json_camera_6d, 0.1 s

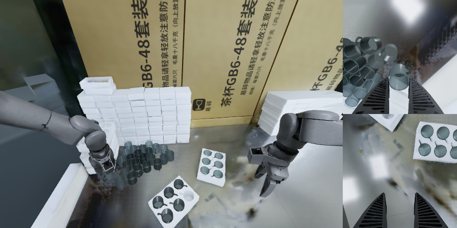R 389 312 606, 1 83 55, 22 -54 81, 74. L -349 303 747, -18 69 70, -74 37 -56, 53. Base. Camera 778, 0 -84 -55
{"right": {"position": [0.389, 0.312, 0.606], "rotation": [-0.976, -0.117, 0.186, 0.219, -0.542, 0.811], "gripper": 0.074}, "left": {"position": [-0.349, 0.303, 0.747], "rotation": [0.647, 0.619, -0.444, -0.741, 0.375, -0.557], "gripper": 0.053}, "base": [0.000, 0.000, 0.000]}

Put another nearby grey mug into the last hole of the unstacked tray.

{"right": {"position": [0.389, 0.313, 0.606], "rotation": [-0.975, -0.117, 0.187, 0.220, -0.540, 0.812], "gripper": 0.074}, "left": {"position": [-0.328, 0.290, 0.757], "rotation": [0.583, 0.658, -0.477, -0.797, 0.346, -0.495], "gripper": 0.048}, "base": [0.000, 0.000, 0.000]}
